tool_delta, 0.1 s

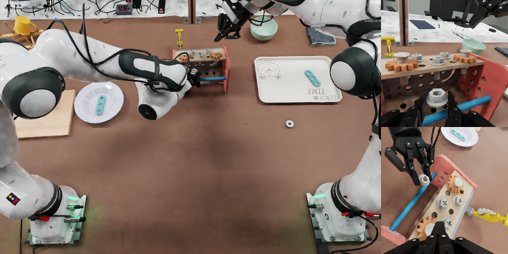R 95 814 800, -57 82 -11, -54 -27 80, 0. L -5 908 698, 44 44 78, 90 -20 -39, 32. Camera 1049, -2 90 44, 100 2 0

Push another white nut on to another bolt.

R493522533503492481500 L493497525497499505468
